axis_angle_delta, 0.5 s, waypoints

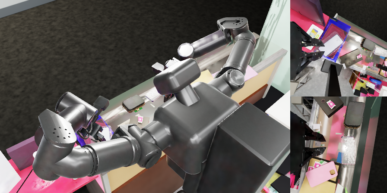R 287 -210 37, 2 1 -100, 11 -99 -1, 24. L 266 246 122, 8 -22 -97, -94 -34 0, 21. Camera -377 522 1153, 52 -43 -74, -64 -77 0

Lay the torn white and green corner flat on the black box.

right position: -0.5 -0.4 -2.4; rotation: -0.56 0.66 0.50 1.2; gripper: 2.3
left position: 0.0 0.0 0.0; rotation: 0.92 0.06 -0.38 0.1; gripper: 2.1
